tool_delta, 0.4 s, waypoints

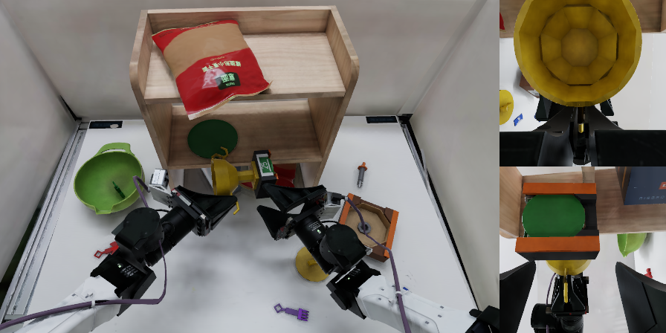R 50 602 328, -53 -1 85, -9 99 -4, 88. L -34 578 309, 65 8 76, 10 -99 1, 6. Camera 831, 1 83 56, 100 -2 0

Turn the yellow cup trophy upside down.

R500484515504502500501 L501499500500501500494
